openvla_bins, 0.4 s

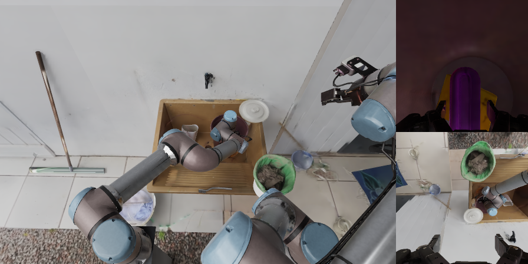R 433 -93 727, 0 8 100, -100 -5 1, 88. L 213 71 1621, 8 53 84, -95 28 -9, 68. Camera 1856, -1 -54 -84

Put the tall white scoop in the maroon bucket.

128 128 128 128 128 128 255 120 101 81 128 128 128 200
